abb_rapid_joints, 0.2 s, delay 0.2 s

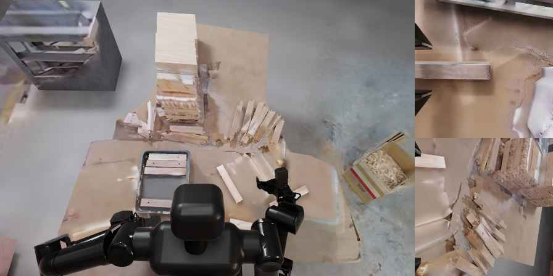R joints 26 -8 -25 -153 11 68 52, 361 -320 260, 79 25 -56, 30 -96 -1, 107. L joints 49 71 -18 -145 -18 63 -38, 118 302 43, 0 -4 -100, -99 -17 0, 50. Camera -89 -27 1428, 48 0 -88, 2 -100 1
T_ROB_R: MoveAbsJ [25.7,-8.0,-25.1,-153.0,11.0,68.3,51.6], vmax, fine, tool0;
T_ROB_R: g_MoveTo 107.4;
T_ROB_L: MoveAbsJ [48.8,70.9,-18.0,-145.5,-17.8,62.8,-38.0], vmax, fine, tool0;
T_ROB_L: g_MoveTo 49.9;

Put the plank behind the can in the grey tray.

T_ROB_L: MoveAbsJ [46.5,69.7,-20.7,-143.1,-18.8,61.5,-38.0], vmax, fine, tool0;
T_ROB_L: g_MoveTo 49.7;
